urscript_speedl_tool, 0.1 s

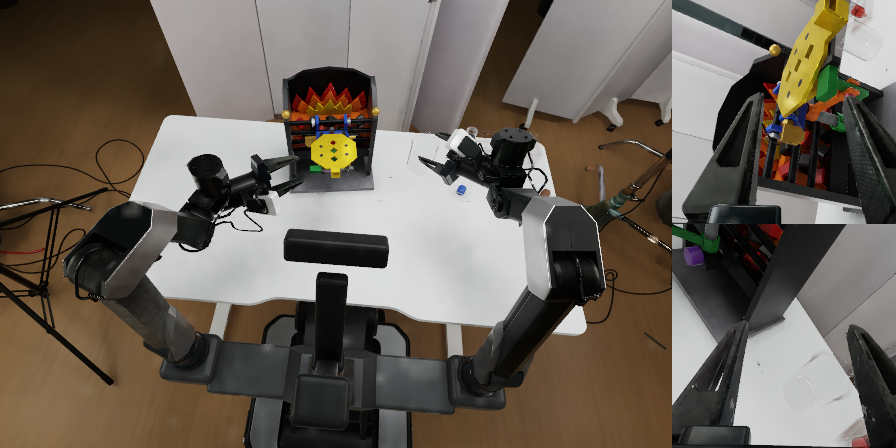R 221 653 573, -67 26 70, 58 -41 71, 60. L -80 637 495, 88 5 48, 17 90 -41, 47. Camera 902, 1 87 50, 100 -1 0

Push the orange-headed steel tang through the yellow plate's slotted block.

speedl(in_tool([-0.115, 0.039, -0.036, -0.17, -0.07, 0.21]), a=5) # right
rq_move(103) # right
speedl(in_tool([0.012, -0.014, -0.013, -0.01, -0.13, -0.47]), a=5) # left
rq_move(117) # left
